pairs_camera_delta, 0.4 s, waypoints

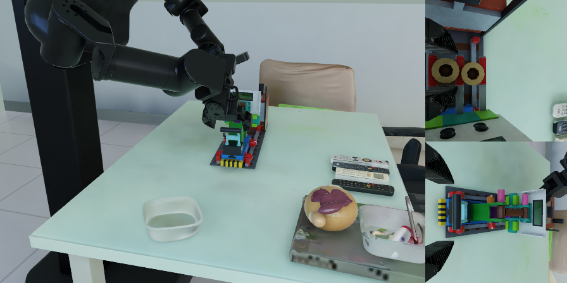R 49 -47 1168, 17 32 93, 98 8 -20, 84. L 103 -104 1481, 49 85 21, -24 36 -90, 49. Camera 556, 0 -93 -37

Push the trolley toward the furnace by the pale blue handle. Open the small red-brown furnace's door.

R: position x=+1 y=+0 z=+0 rotation rx=+0.0 ry=+0.1 rz=+0.0 grip=+1 | L: position x=-10 y=-20 z=-3 rotation rx=-0.2 ry=+0.5 rz=-0.3 grip=+1
